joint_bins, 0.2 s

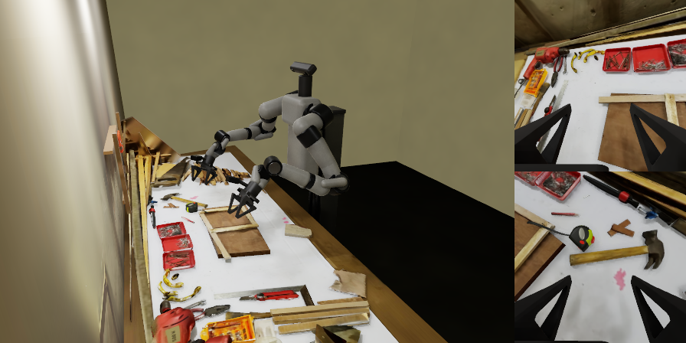R joints 20 59 12 -134 36 53 -20, 465 -261 108, 52 32 -79, 51 -86 -1, 89. L joints 23 33 15 -149 33 71 19, 464 290 180, 73 18 -66, 2 -97 -25, 89. Torso joints 665. Base. Camera 866 1536 821, -35 -87 -34, -93 37 0

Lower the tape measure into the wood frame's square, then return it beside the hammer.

98 137 93 142 108 119 107 253 128 128 128 128 128 128 128 253 128 128 128 128
